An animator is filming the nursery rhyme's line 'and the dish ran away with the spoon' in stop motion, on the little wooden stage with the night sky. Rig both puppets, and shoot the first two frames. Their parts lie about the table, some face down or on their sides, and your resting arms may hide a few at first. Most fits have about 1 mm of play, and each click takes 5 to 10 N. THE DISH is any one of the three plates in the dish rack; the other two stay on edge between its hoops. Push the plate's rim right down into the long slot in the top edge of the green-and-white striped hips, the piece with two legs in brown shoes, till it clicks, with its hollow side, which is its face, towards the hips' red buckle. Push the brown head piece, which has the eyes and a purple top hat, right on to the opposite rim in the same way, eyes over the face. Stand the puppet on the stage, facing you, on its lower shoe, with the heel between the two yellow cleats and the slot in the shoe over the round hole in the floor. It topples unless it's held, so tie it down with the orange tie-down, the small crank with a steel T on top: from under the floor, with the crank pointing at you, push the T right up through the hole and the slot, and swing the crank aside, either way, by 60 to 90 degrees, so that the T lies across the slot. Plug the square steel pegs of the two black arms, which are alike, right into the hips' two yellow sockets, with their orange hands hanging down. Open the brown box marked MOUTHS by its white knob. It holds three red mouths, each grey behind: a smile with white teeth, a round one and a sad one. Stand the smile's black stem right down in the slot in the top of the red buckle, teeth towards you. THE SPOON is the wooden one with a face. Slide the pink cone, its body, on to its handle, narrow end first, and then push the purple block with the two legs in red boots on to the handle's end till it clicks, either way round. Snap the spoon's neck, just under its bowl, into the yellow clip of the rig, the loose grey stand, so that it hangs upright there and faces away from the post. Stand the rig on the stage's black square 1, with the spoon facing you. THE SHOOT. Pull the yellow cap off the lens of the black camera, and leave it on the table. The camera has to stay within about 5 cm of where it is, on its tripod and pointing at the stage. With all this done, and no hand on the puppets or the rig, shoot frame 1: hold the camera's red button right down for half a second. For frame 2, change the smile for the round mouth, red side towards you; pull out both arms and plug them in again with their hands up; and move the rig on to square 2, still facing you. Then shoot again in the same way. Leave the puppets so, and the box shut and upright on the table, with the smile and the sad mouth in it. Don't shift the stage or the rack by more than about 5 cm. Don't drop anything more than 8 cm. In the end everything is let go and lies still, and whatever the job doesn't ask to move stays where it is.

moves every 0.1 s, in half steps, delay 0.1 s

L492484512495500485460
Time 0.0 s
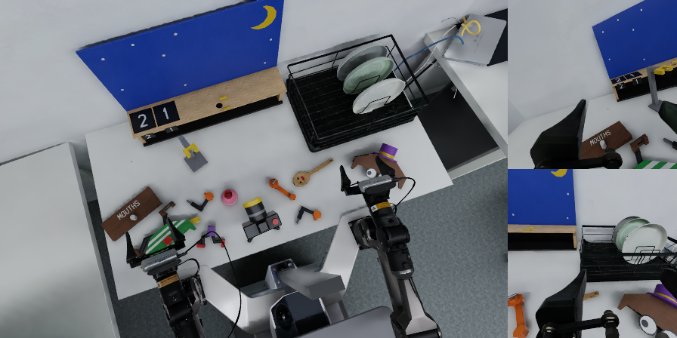C573 R575725324476524594596494526102 L427712272457497590582540541103

L485466524490500469460
L480454540487498457460
L478450550487496453470
L481460566483496452483
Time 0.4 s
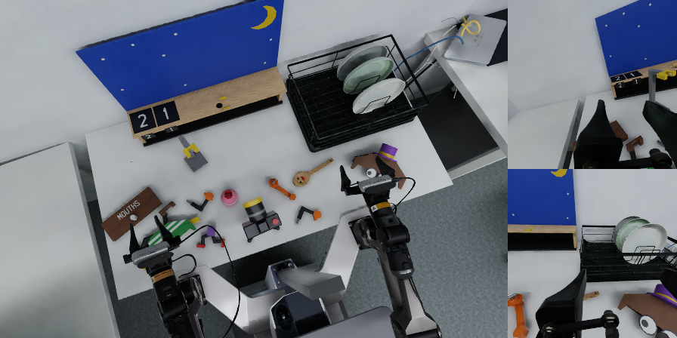C573 R575725324476524594596494526102 L424707275456509589587530540051

L484466575481498451494
L492480554487498466500
L500492530494494481500
L504500512498496493500
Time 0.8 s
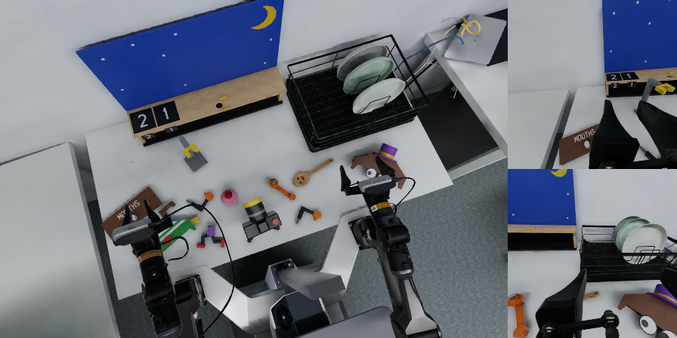C573 R575725324476524594596494526102 L421701285459526587591514539040

L505502529491494488500
L503496535493492489500
L500488555490488481500
L494484553491486482500
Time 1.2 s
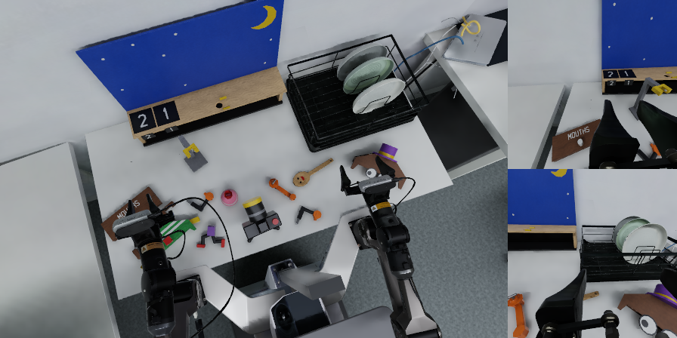C573 R575725324476524594596494526102 L423702289460532586591509539040

L502492566488488481500
L512502574485488478500
L518508581483488475500
L523512580482488479500
